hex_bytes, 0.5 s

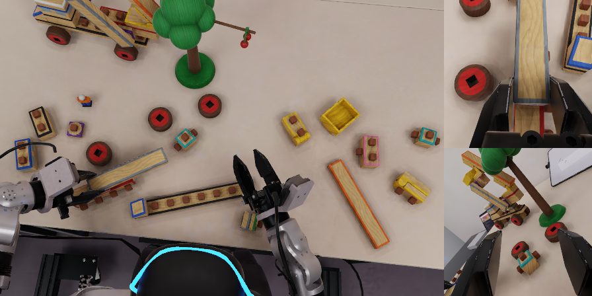R 47 789 200, -41 -7 91, 70 62 36, 48. L -244 836 162, 68 67 31, 41 1 -91, 31. Camera 917, 0 96 27, 100 0 0

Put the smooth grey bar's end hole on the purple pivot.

8008008008008008006E07F980C8087F77FE7FDFFF
